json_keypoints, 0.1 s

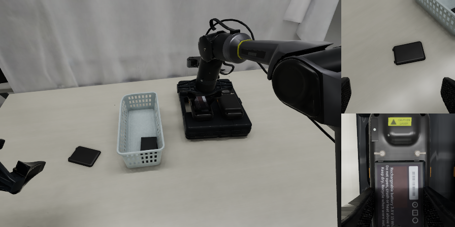R 482 -180 97, 26 0 -97, -1 -100 0, 50. L 252 254 172, 69 -20 -69, -46 -87 -20, 99. Camera -13 -37 516, 72 -6 -69, -9 -100 0
{"right": {"points": [451.2, -180.0, 212.6, 482.2, -145.4, 96.6, 481.5, -215.1, 96.5]}, "left": {"points": [169.3, 278.7, 254.9, 225.0, 202.8, 159.7, 279.5, 305.4, 183.6]}}

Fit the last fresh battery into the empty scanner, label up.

{"right": {"points": [451.2, -180.0, 212.6, 482.3, -147.5, 96.6, 481.7, -212.8, 96.5]}, "left": {"points": [169.3, 278.6, 254.9, 224.8, 202.1, 159.7, 279.7, 305.8, 183.7]}}
